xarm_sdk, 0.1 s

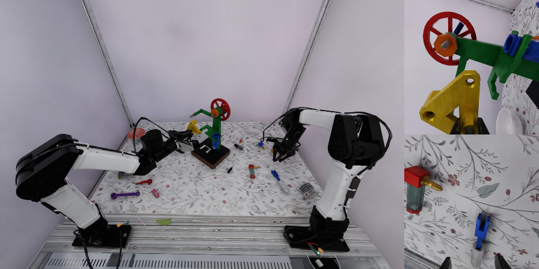R 318 -362 93, -17 25 -95, 27 -92 -29, 39. L 342 74 249, 74 -67 0, -18 -19 -96, 14. Camera -176 4 666, 77 2 -64, 1 -100 -2
right.set_servo_cartesian([318.3, -362.3, 92.5, -163.0, 4.9, 18.0])
right.set_gripper_position(344)
left.set_servo_cartesian([342.2, 74.0, 249.3, -90.1, -15.3, -132.3])
left.set_gripper_position(122)

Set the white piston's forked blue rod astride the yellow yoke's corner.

right.set_servo_cartesian([299.1, -375.1, 89.2, -161.0, 12.7, 18.8])
right.set_gripper_position(353)
left.set_gripper_position(0)
